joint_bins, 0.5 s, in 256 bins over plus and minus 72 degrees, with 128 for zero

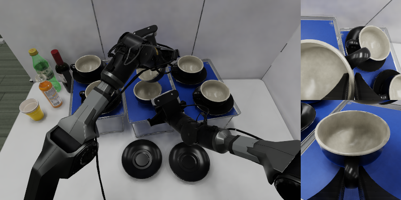R joints 40 106 -58 32 -16 -30, 411 -14 171, 76 46 -46, 52 -85 2, 15. L joints -36 131 -150 5 68 -40, 496 -30 297, 59 -36 -73, -6 -92 40, 7. Camera 1 8 732, 61 0 -79, 0 -100 0

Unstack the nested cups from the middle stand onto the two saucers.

128 128 128 130 128 126 0 128 129 127 128 129 128 0
